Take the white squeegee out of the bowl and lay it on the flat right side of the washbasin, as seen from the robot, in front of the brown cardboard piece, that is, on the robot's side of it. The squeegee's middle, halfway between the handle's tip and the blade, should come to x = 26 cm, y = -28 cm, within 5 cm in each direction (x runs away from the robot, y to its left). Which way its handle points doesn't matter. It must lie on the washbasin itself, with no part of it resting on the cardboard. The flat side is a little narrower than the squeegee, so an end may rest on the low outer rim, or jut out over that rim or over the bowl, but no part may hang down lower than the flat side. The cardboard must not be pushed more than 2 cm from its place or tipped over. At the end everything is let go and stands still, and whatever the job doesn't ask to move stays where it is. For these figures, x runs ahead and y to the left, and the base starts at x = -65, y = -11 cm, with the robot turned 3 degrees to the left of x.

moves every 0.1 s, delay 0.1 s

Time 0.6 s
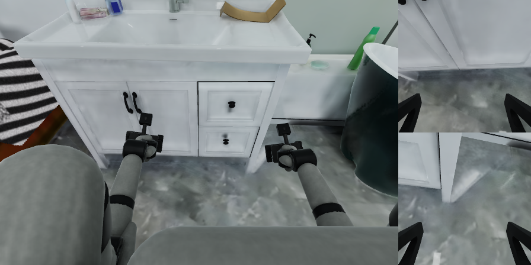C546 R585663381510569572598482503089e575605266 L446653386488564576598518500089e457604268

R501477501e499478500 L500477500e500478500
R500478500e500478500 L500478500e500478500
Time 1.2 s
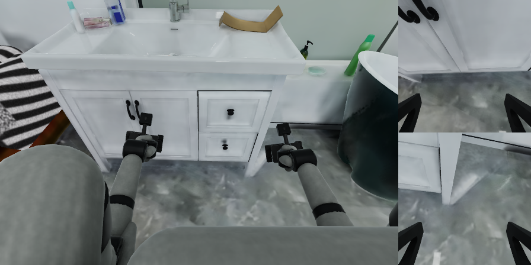C546 R585663381510569572598482503089e575605266 L446653386488564576598518500089e457604268

R500478500e500478500 L500477500e500478500
R501478500e500478500 L500477500e500478500
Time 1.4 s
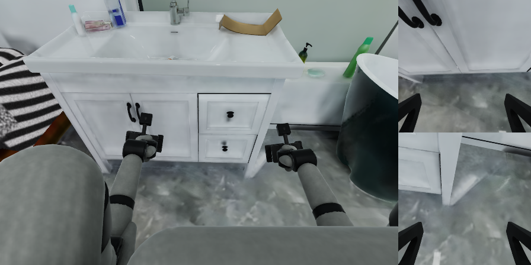C546 R585663381510569572598482503089e575605266 L446653386488564576598518500089e457604268

R501478500e500478500 L500478500e500478500
R500478500e500478500 L500478500e500478500
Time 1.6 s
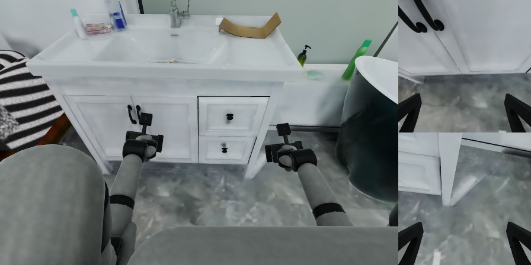C546 R585663381510569572598482503089e575605266 L446653386488564576598518500089e457604268

R500478500e500478500 L500477500e500478500
R500478500e499478500 L500477500e500478500
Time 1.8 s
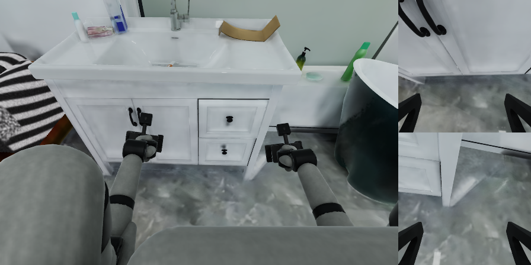C546 R585663381510569572598482503089e575605266 L446653386488564576598518500089e457604268

R500478500e499478500 L500477500e500478500
R500478500e499478500 L500478500e500478500
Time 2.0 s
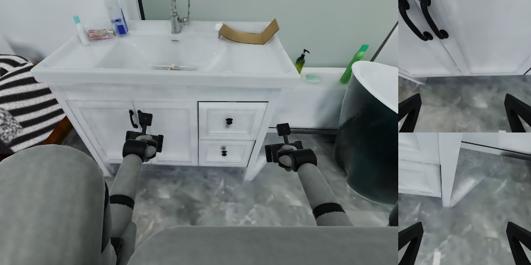C546 R585663381510569572598482503089e575605266 L446653386488564576598518500089e457604268

R500478501e500478500 L500478500e500478500
R500478501e500478500 L500478500e500478500
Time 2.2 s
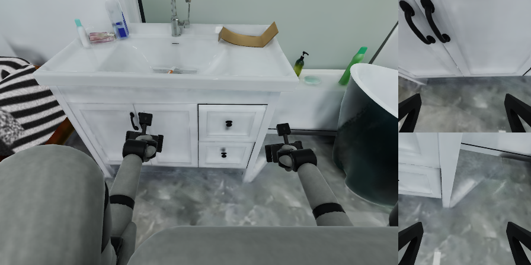C546 R585663381510569572598482503089e575605266 L446653386488564576598518500089e457604268

R500478500e500478500 L500478500e500478500
R501478499e500478500 L500478500e500478500
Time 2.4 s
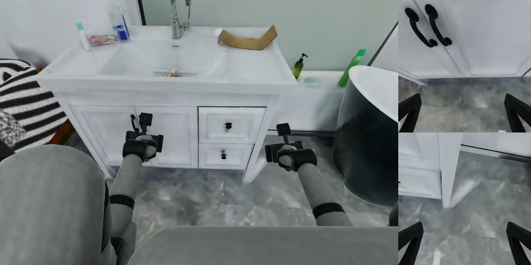C546 R585663381510569572598482503089e575605266 L446653386488564576598518500089e457604268

R501478500e499478500 L500478500e500478500
R500478501e499478500 L500478500e500478500
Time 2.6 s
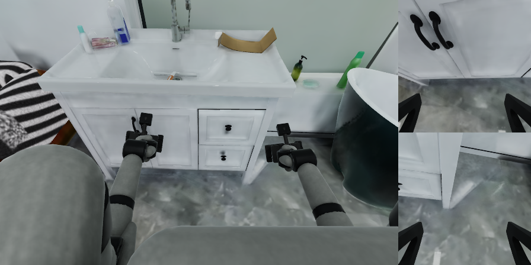C546 R585663381510569572598482503089e575605266 L446653386488564576598518500089e457604268

R499478501e500478500 L501478500e500478500
R500478500e500478500 L501478500e501478500
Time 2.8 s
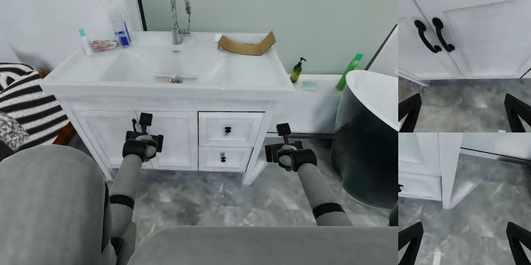C546 R585663381510569572598482503089e575605266 L446653386488564576598518500089e457604268

R501478499e500478500 L500477500e500478500
R501478500e500478500 L500477500e500478500
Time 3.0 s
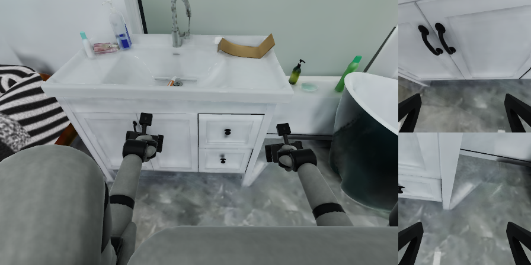C546 R585663381510569572598482503089e575605266 L446653386488564576598518500089e457604268

R500478501e499478500 L500478500e500478500
R500478500e499478500 L500478500e501478500
